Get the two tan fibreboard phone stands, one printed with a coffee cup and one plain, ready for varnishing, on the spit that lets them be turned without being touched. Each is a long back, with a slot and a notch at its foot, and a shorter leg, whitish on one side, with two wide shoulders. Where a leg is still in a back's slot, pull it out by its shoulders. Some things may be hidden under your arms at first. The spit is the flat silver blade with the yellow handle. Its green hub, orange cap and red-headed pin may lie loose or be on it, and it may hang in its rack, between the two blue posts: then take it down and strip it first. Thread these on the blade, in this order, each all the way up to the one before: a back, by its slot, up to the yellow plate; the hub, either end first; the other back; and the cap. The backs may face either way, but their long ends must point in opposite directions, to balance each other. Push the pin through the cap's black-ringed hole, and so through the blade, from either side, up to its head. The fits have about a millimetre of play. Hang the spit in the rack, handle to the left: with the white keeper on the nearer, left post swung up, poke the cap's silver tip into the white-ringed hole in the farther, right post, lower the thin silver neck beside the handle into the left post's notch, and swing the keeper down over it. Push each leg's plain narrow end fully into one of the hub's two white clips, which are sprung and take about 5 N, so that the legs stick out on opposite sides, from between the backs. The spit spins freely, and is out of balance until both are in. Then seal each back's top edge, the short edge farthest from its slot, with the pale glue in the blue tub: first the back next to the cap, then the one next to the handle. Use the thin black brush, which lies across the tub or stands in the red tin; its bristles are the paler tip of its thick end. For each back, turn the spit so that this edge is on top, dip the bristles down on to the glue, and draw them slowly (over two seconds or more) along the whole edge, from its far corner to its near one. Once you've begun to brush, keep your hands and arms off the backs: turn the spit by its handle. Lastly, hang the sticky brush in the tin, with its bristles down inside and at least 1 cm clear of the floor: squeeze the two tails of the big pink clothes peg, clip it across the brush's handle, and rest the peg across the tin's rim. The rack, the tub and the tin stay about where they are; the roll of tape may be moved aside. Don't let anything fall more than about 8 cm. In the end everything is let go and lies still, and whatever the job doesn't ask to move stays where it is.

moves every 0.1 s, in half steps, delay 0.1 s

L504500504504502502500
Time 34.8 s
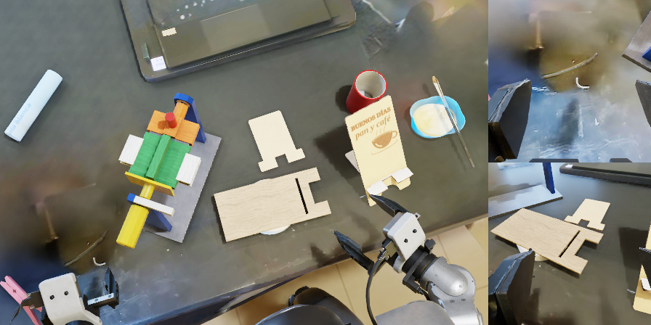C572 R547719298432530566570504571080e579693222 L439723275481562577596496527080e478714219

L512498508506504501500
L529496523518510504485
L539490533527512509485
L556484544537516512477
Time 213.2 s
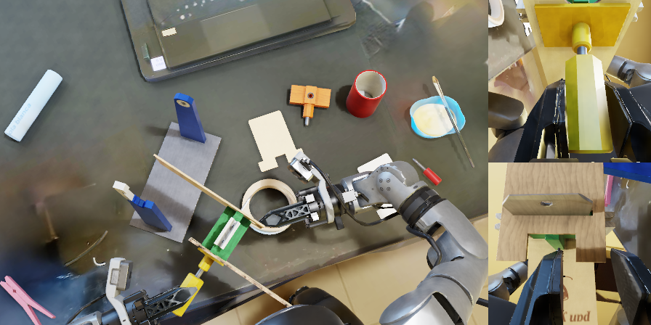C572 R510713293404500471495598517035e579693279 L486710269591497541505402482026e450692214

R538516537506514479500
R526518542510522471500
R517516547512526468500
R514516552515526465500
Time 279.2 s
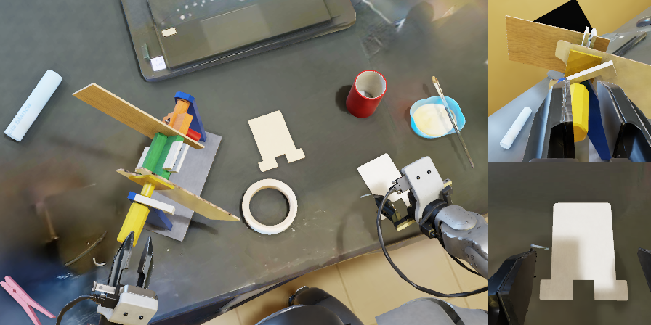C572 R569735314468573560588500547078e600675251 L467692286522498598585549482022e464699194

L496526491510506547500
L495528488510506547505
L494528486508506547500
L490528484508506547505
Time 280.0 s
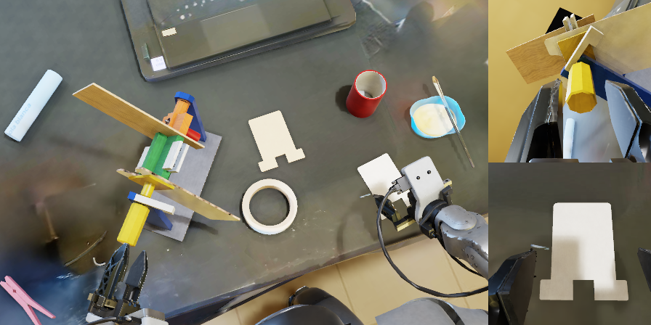C572 R569735314468573560588500547078e600675251 L464698282530498595548587487034e463699195

L483518489511504546500
L483516498512504544505
L483516503511502541500
L489514517506500532500
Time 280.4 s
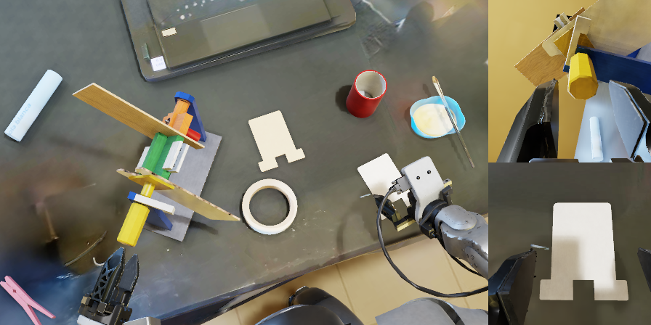C572 R569735314468573560588500547078e600675251 L461700282534498594519598495040e461699198

L497514528504498522500
L506510537502498510500
L511512537
L509512531
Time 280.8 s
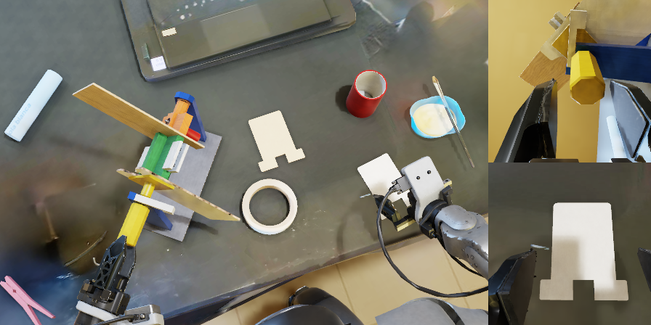C572 R569735314468573560588500547078e600675251 L462700287534499594509600498040e461701202

L507512526
L507510521
L506512519e508512515
L505510516e508512515
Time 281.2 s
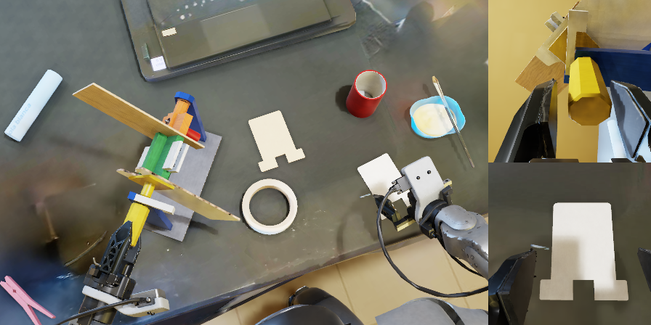C572 R569735314468573560588500547078e600675251 L464700292534499594509600498040e461703206

L504508513
L502506514
L502506514
L504508511
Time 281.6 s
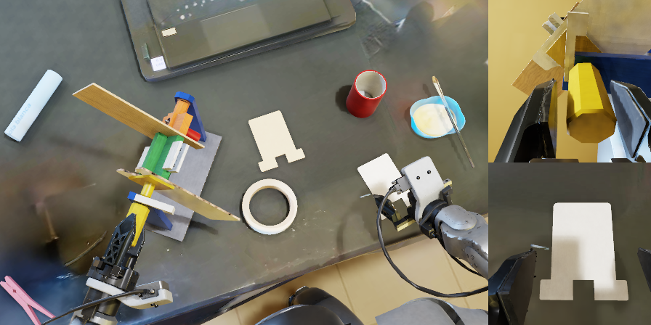C572 R569735314468573560588500547078e600675251 L464700294534499594509600498040e461704208

L503510504
L502508501
L500506500
L500506500
L500506500
L500506500
L502506501
L502506501
hold
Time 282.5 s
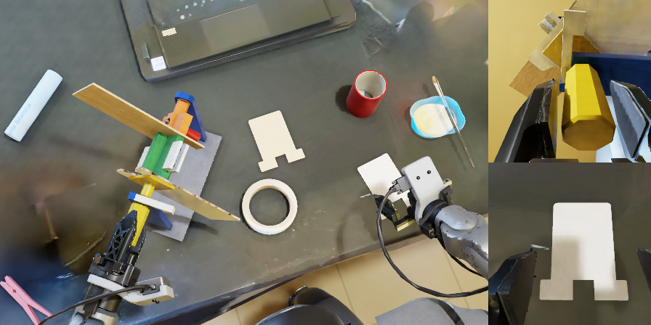C572 R569735314468573560588500547078e600675251 L465701295534500594509600497040e461704209

hold
hold
hold
hold
hold
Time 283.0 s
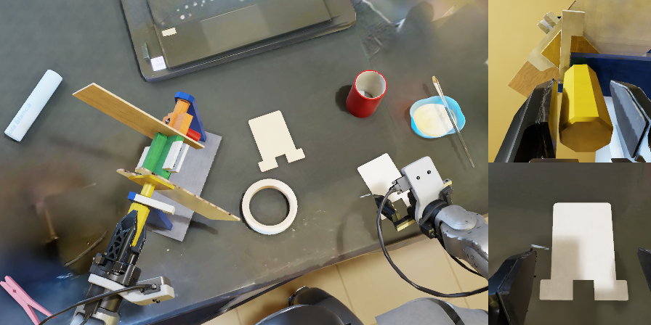C572 R569735314468573560588500547078e600675251 L465701295534500594510599497040e461704209

L501500498500500500460
L501500498500500500460
L501502498499500502473
L501502498499500502474
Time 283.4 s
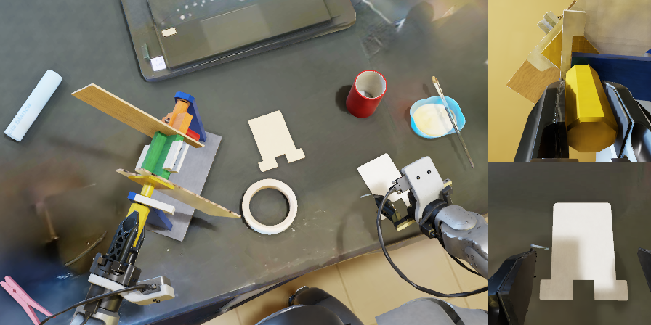C572 R569735314468573560588500547078e600675251 L465701295534499594510599497026e461704209

L500502500500500500474
hold
L501502498495500488490
L501502498489500477490
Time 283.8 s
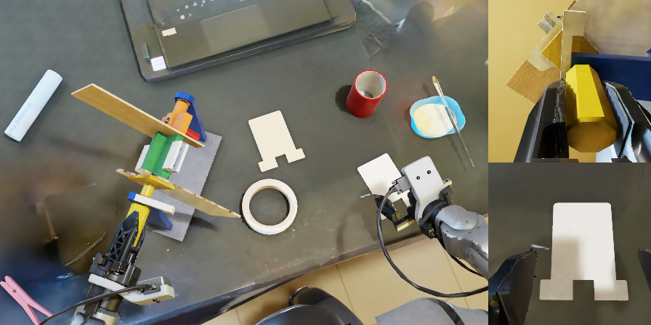C572 R569735314468573560588500547078e600675251 L465701295534499594510599497026e462704209

L501500498483500453490
L504500497479500438490
L504500497476502428490
L504500497476502428490
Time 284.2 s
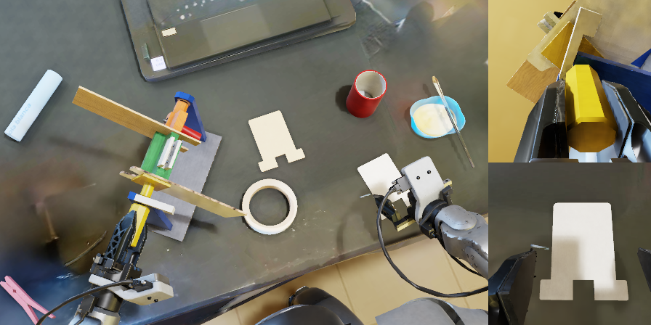C572 R569735314468573560588500547078e600675251 L465701295533499595541590487026e463705208

L504500497474502427490
L504500497474500427490
L503498499474500427490
L503498499474500427490
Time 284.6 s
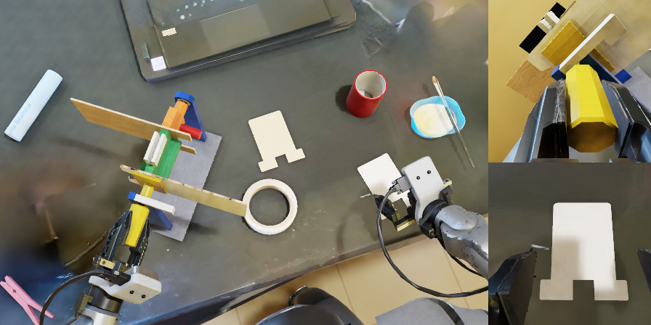C572 R569735314468573560588500547078e600675251 L464701295532499595570567477026e464706207

L503498499474502427490
L503498499476502428490
L504498497476502428490
L504498497476500428490
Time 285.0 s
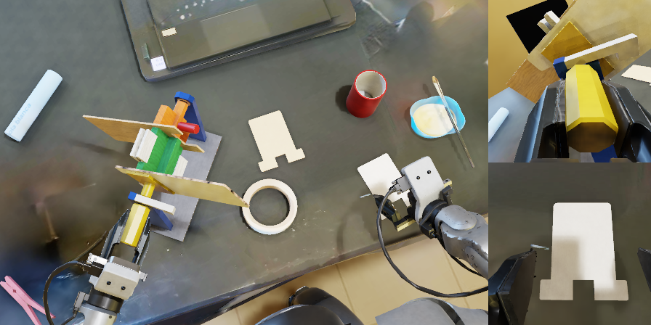C572 R569735314468573560588500547078e600675251 L464700295532500595591528470026e465706207

L504498497474500427490
L503498499474500427490
L501498498474502427490e509510513
L501498498476502428490e509512518
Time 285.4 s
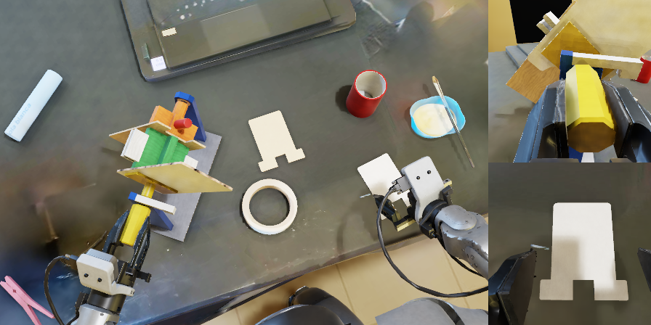C572 R569735314468573560588500547078e600675251 L464700295531500595592476470026e465707207

L501498498480502441490
L501498498485502454490
L499498497490500475490
L501498498495500488490
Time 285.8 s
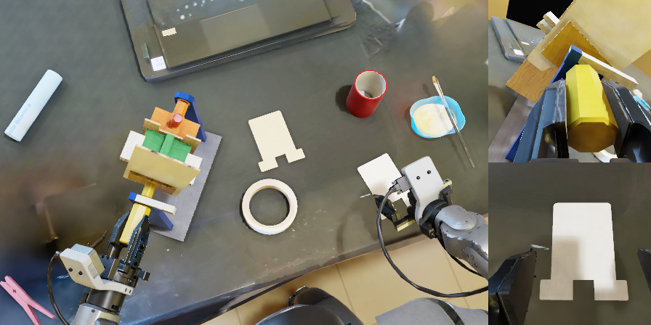C572 R569735314468573560588500547078e600675251 L464700295531501595581448474026e466708210

hold
hold
hold
R499506502
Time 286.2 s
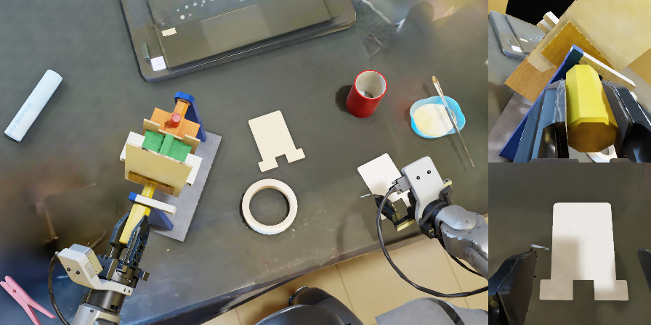C572 R569735314468573560588500547078e600676251 L464700295531501595580446474026e466708210

R497514505
R499526506
R499532506
R500532504
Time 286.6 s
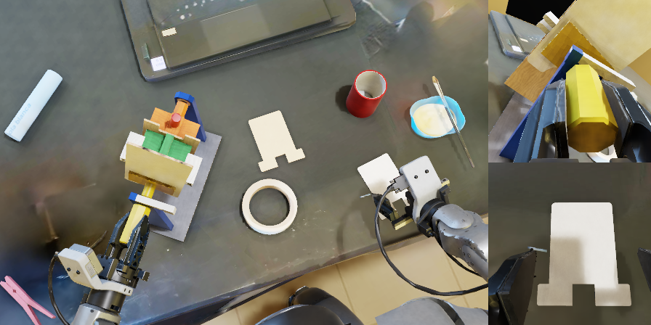C572 R569737315468573560588500547078e599678252 L464700295531501595580446475026e466708210

R499526502
R499522502
R499520502
R498518504
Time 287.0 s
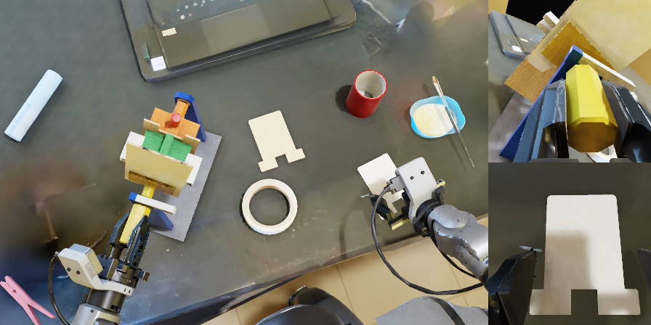C572 R569742316468573560589500546078e598681253 L464700295531501595581446475026e466708210

R499516502
R497514501
R497512501
R497508501
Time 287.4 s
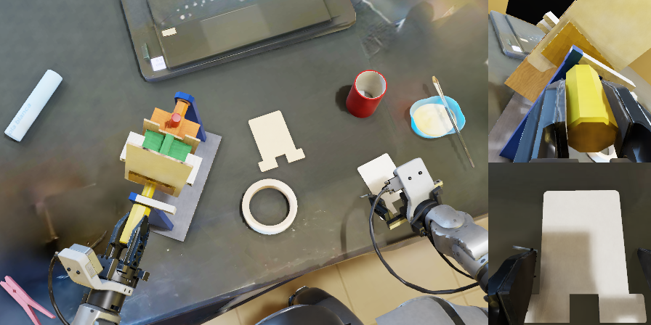C572 R569744317468573561589500546078e597683254 L464700295531501595581446475026e466708210

R499506497
R501506494
R501506494
R498506495
R498506495
R500506496
R501506494
R501506494
R501506494
R498506495
R498506495
R500506496
R501506494
R501506494
R500506496
R500506496
R501506494
R501506494
R500506496
R498506495
R501506494
R501506494
R500506496
R498506495
R501506494498500499460
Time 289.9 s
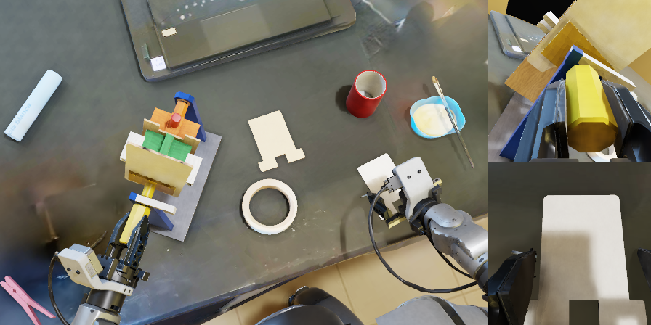C572 R568744318468572561588500547078e597683254 L464700295531501595581446475026e466708210

R501506494498500499460
R500506496498500499460
R500506496498500499460
R500506496498500499460
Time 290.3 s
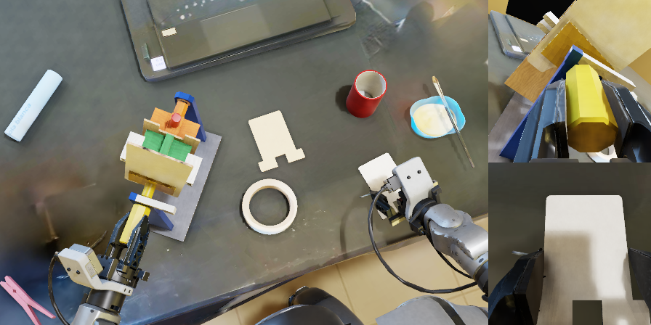C572 R568744318468572562588500547064e597684254 L464700295531501595581446475026e466708210

R501506494496500498460
R500498496
R501488494
R498456495
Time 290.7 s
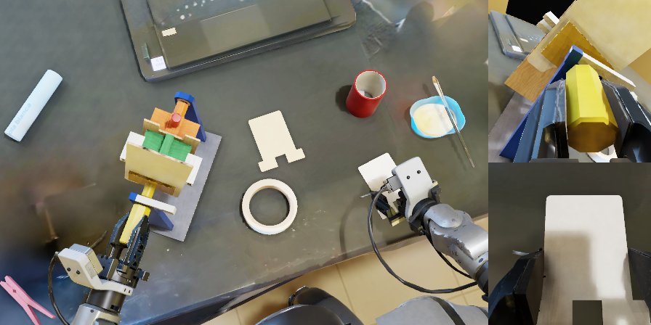C572 R568744317468573560588499547064e598682254 L464700295531501595581446475026e466708210

R497426501
R490426506
R487446509504500506490
R491472509504500504490
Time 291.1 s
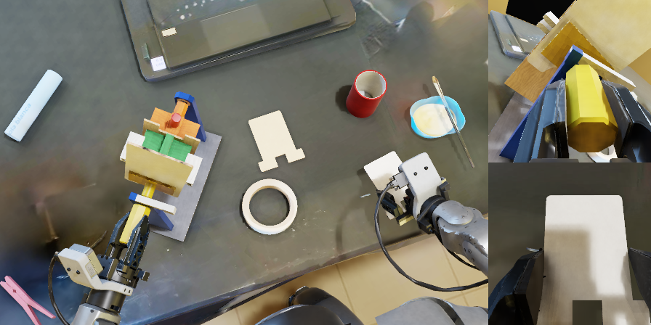C572 R569735316469574559588499547064e600676253 L464700295531501595581446475026e466708210

R496484507
R497492505
R498494504
R497494505
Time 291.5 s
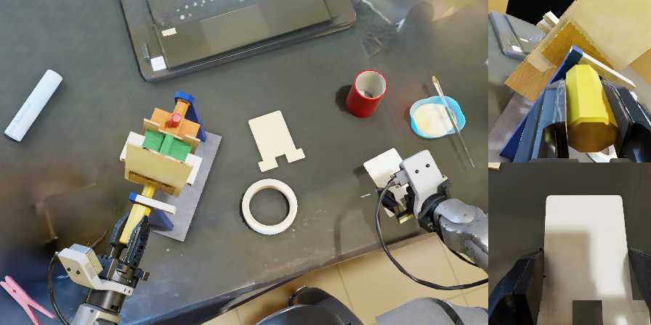C572 R569733316468573560588500547064e600675253 L464700295531501595581446475026e466708210

R498494504
R498496504
R498494504
R498496504
R497496505
R497496505
R498496504
R498496504
R498496504
R498496504
R498496504
R498496504
R499496502
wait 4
R491498500499498502490
R482494500501496503490
R456488494501486503490
R434480489502478505490
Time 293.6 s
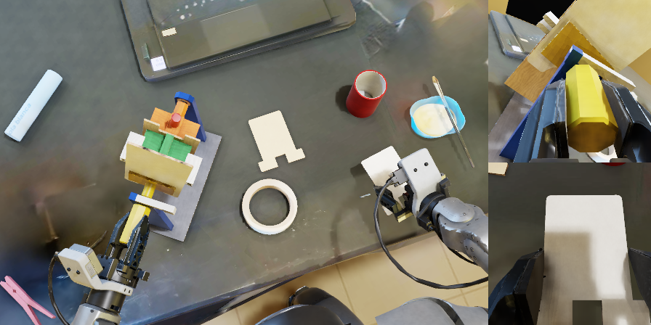C572 R566732317466572560587500549064e600675253 L464700295531501595581446475026e466708210

R436484488502478505490
R436484486502478505490
R432482484502476505490
R420478482502472505490
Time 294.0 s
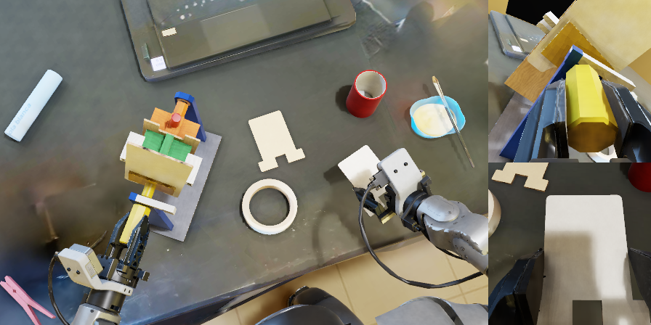C572 R554727316455569557579502561064e600675256 L464700295531501595581446475026e466708210

R445486486501482503490
R444488483501482503490
R438484480500478504490
R421478479502472505490
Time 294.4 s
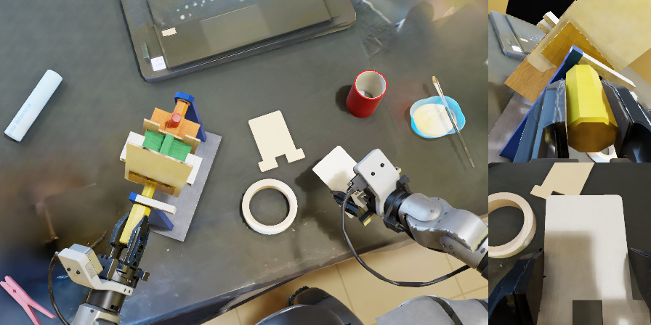C572 R542723314446566552571502571064e599675261 L464700295531501595581446475026e466708210

R446488482500480504490
R445488479499482502490
R439484479501478503490
R422476477502472505490
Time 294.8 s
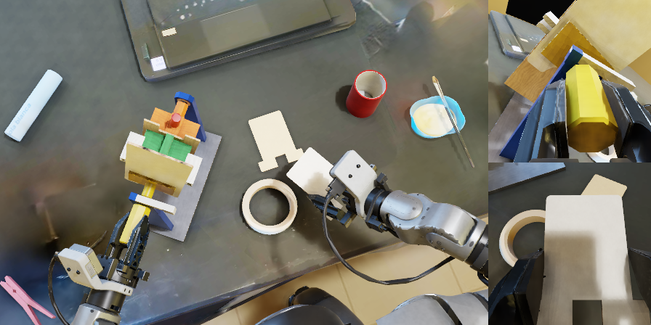C572 R531718312437563546560502580064e597676266 L464700295531501595581446475026e466708210

R450490479499480502490
R451490478499480502490
R442486478501478503490
R425476476502474505490
